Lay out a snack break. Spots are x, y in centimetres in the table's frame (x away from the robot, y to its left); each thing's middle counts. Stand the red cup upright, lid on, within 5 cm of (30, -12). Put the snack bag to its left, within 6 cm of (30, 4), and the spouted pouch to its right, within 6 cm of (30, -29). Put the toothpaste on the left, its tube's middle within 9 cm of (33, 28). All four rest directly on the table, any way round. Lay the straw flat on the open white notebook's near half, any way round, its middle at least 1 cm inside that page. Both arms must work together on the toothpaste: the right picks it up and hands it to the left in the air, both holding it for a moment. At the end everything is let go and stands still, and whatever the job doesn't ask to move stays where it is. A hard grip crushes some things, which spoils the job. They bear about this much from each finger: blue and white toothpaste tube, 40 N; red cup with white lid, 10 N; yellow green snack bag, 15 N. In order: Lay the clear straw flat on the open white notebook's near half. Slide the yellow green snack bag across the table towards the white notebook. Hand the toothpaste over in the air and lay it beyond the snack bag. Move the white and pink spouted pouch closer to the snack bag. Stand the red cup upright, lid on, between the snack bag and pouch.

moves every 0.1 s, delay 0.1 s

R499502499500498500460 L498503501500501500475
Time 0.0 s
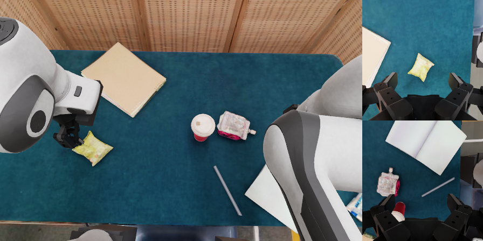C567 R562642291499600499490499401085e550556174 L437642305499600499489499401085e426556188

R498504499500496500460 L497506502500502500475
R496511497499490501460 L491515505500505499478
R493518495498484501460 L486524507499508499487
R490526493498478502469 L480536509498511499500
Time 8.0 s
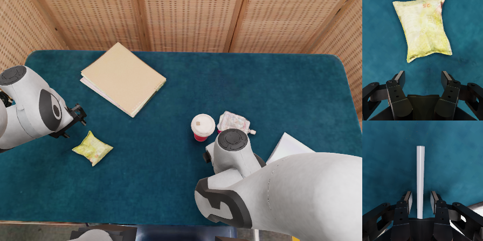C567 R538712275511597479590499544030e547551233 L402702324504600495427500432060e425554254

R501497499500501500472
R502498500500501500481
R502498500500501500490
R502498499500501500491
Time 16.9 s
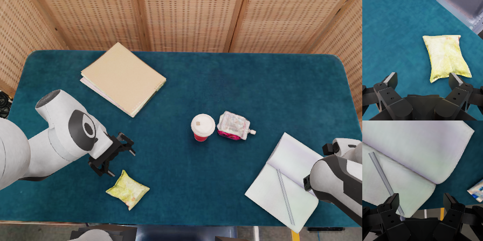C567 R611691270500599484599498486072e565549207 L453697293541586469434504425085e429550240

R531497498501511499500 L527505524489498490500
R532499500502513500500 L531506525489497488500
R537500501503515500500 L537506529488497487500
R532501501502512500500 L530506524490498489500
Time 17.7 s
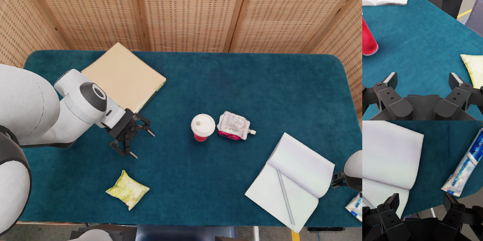C567 R629688270499599489593497463072e568549213 L470696307560570461442505419085e433556259

R536502501502510499500 L528505526490497489500
R538502501503512499500 L529504528489496488500
R542502502503513499500 L532503531488495487500
R535502501502510499500 L525504526490497490500
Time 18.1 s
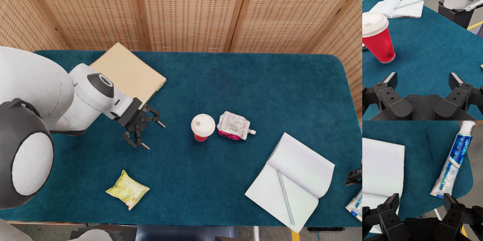C567 R639688271498600493588499452072e569550219 L480695315569559459446505416085e434562268

R537502501502510498500 L526505527489497489500
R536502502502511498500 L527504526489496489500
R536502502502511498500 L527503526489496489500
R534502501502510499500 L524504524490497491500
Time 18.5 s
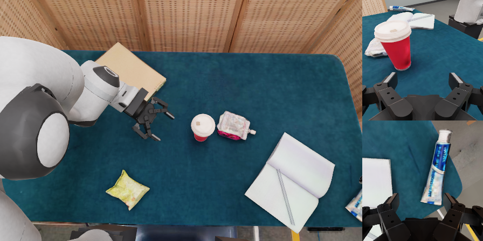C567 R649687271499600496582499442072e571551226 L488695322577548458450505414085e435568277

R524503500501506499500 L516504517492498494500
R520503500501505499500 L513504514493498494500
R515503501501504500500 L511502512493499495500
R514502502502504500500 L510501511493499495500
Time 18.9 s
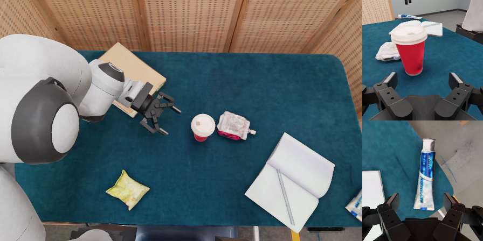C567 R656687271500600498577499436072e573553231 L494695328581540458453504412085e435574282

R513502502501504500500 L509502510494499496500
R512502502501504500500 L508502509494499496500
R510502503501503500500 L508503507494499496500
R509502503501503501500 L507503506494499497500
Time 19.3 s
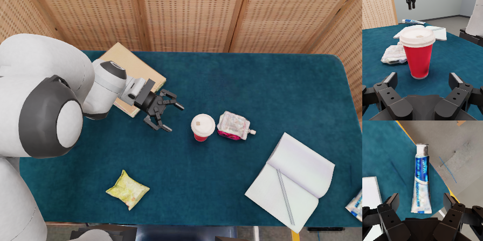C567 R660687271501600499574499433072e574554234 L497695331584536458454503411085e435577285

R508502502 L506503506495500497500
R507502502501502501500 L505503505495500497500
R504502501 L503502504495500498500
R502502502 L501502502496500499500
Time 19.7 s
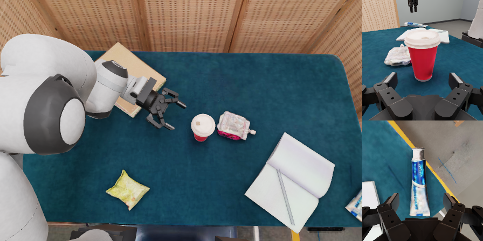C567 R663687271501600499573499431072e575555235 L499695332585533459455503411085e435578286

R500502502 L500502501496500499500
R499502502 L500502500496501499500
R499502502 L500502499496501499500
R499502501 L500503499496501500500
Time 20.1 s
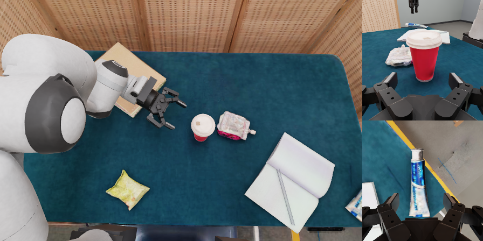C567 R663687271501600499572498431072e575555236 L499695333585532459456502410085e435579287

R499502501 L500503499496501500500
R499502501 L499503499497501500500
R499502502 L499503499497501500500
R499502502 L499503499497501500500
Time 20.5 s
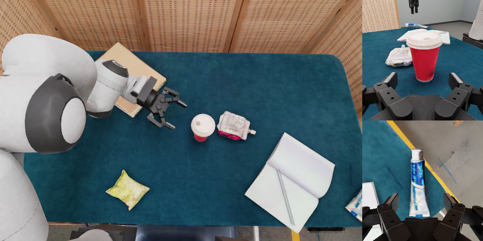C567 R663687271501600499572499431072e575555236 L499695333585532459456502410085e435579287

L499503499497501500500
L499503499497501500500
L499503499497501500500
L499503499497501500500
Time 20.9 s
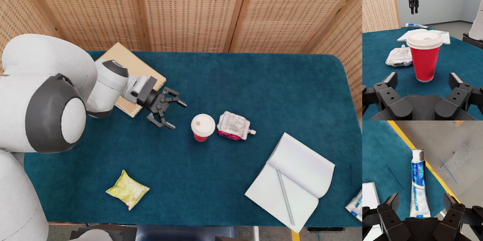C567 R663688271501600500572499431072e575555236 L499695333585532459456502410085e435579287

L499503499
L498502499
L498501499
L498500499
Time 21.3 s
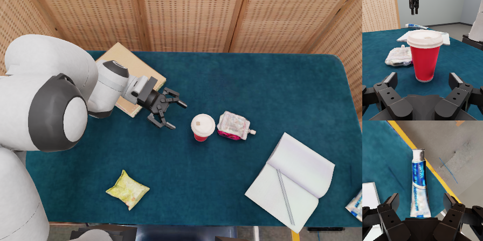C567 R663688272500600500572500431072e575555236 L500695333585531458456500410085e435580288

L498500499
L498501498
L498501498
L499501499
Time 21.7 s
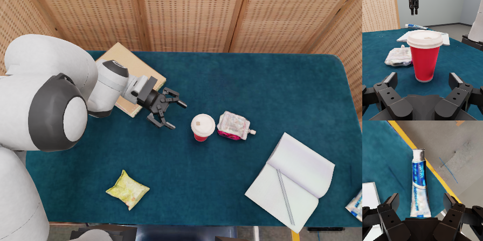C567 R663688272500600500572500431072e575555236 L499695333585531458455500410085e435580288

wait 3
R503504503500500500492 L502502497
R505508507500500500492 L506502495
R512518514500499500495 L515505491
R518528520 L523507486
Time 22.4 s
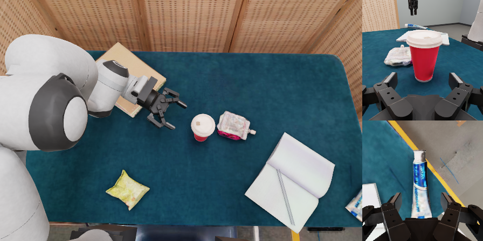C567 R663689273499600501572501431064e576556238 L500695333585531457455500411085e435581288

R517526516 L522507487
R518534514498499499500 L528510485
R519539514498499498500 L533511483501497501500
R516530510 L527509486501497501500
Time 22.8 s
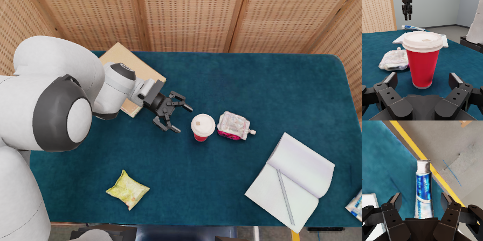C567 R666696278498600501573503431064e580561246 L506696329584529455453499412085e437581288

R514530505498499497500 L527509485502497502500
R511529502499499497500 L527508485502497502500
R510527501500500497500 L525506486503497502500
R509524500500500497500 L523505486503497502500
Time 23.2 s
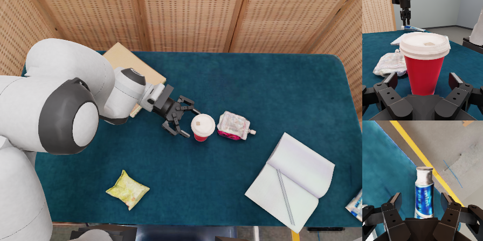C567 R667707280497600500573502432064e585567253 L515698325584529454453498412085e440582288

R508517500500500497500 L517504489503497502500
R508511500500500497500 L512503491503497502500
R507505501500500496500 L507503494503497502500
R507502501500500496500 L504503495503497501500
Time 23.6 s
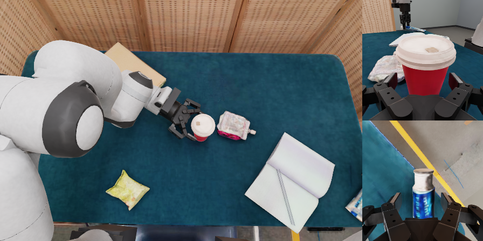C567 R668711280497600500573502432064e587570255 L519699323584529454453498412085e441582288

R506500501500500496500 L502502496503497501500
R506500501500500497500 L502502496503497501500
R506500501500500497460 L502502496503497502482
R506500500500500497460 L502502496503497502482
